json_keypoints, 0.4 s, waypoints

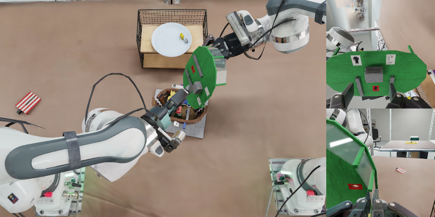R 374 -71 366, -26 93 -26, 97 26 -3, 4. L 238 -27 394, 70 -67 -24, -8 26 -96, 58. Camera -41 28 1065, 32 2 -95, -1 -100 -3
{"right": {"points": [405.4, -182.2, 396.9, 363.0, -73.6, 366.2, 385.8, -67.5, 365.5]}, "left": {"points": [153.5, 53.6, 423.0, 234.8, -16.5, 356.5, 241.3, -36.7, 431.6]}}

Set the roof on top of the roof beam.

{"right": {"points": [405.8, -182.3, 396.9, 365.2, -73.2, 365.9, 384.5, -68.1, 365.2]}, "left": {"points": [177.7, 27.9, 414.9, 256.5, -44.9, 348.5, 263.1, -64.6, 423.7]}}
